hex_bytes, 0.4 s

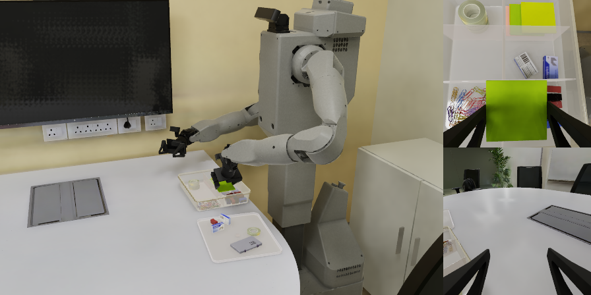R -255 742 1948, -42 9 -90, -91 1 42, 74. L 12 806 1742, -14 85 51, 93 -6 35, 75. Camera 888, 0 34 94, 100 0 0

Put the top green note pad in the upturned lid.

8008008008008008002D85A57636778367E778E3C1
